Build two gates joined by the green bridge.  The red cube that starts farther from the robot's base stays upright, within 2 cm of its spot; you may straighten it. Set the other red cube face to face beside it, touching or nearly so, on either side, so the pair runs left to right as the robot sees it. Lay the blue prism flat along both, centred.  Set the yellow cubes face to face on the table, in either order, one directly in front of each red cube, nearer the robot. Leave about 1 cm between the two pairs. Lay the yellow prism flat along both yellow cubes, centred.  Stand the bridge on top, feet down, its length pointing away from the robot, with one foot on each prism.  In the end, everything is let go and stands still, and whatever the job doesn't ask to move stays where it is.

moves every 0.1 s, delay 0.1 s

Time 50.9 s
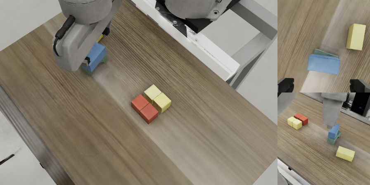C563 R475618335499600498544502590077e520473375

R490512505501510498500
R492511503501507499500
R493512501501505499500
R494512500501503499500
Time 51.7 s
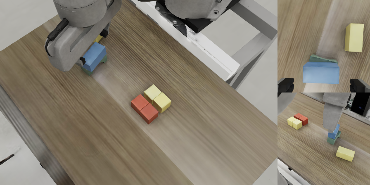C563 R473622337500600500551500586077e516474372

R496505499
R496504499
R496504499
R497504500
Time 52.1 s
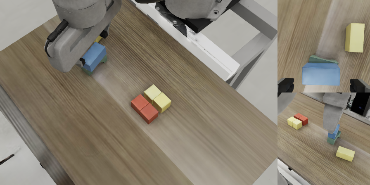C563 R472622337500600500552500585077e515475371

R498504500
R499503499
hold
hold
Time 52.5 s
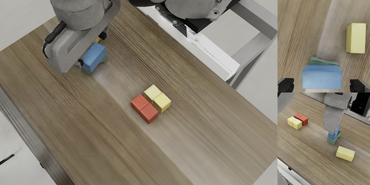C563 R472624337501600500553500585077e513475370

hold
hold
hold
hold
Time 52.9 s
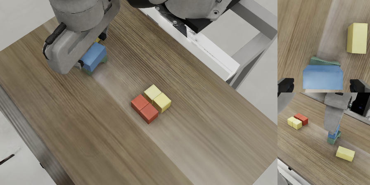C563 R472624337501600500553500585077e513476369

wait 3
R499505499
R498511499499501501500
R498513499
R499516499
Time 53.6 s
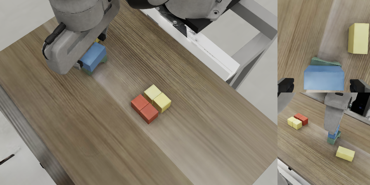C563 R471624337500600499553501585077e512476369

R500517500
R499516499
R499514499
R499512499
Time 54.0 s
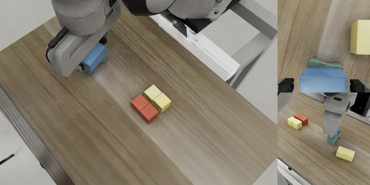C563 R471628337499600499553501585077e509478366

R500512500
R500509500
R501507500
R500505500
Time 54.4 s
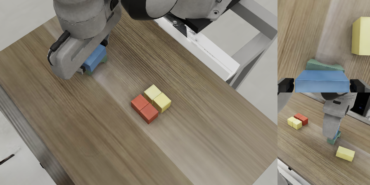C563 R472630337500600499553501585077e506479364

R500503500
hold
R500501500
R500501500501500499495
R500501500501500499495
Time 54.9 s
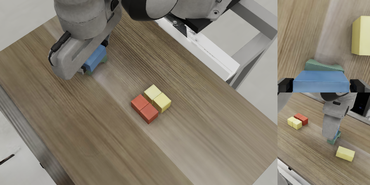C563 R472630337500600499553501585076e506480363

hold
R500501500501500499505
hold
hold
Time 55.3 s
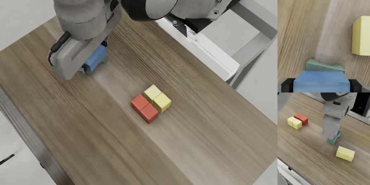C563 R472630337500600499553501585070e506480363

hold
R501499500500500500495
R501499500500500500495
R501499500500500500491
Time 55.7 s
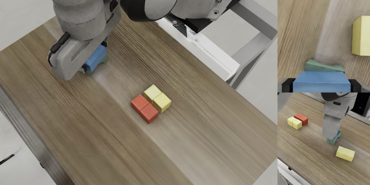C563 R472631337500600499553500585065e505480363

R501499500500500500491
R501499500500500500495
R501499500500500500491
R501499500500500500495
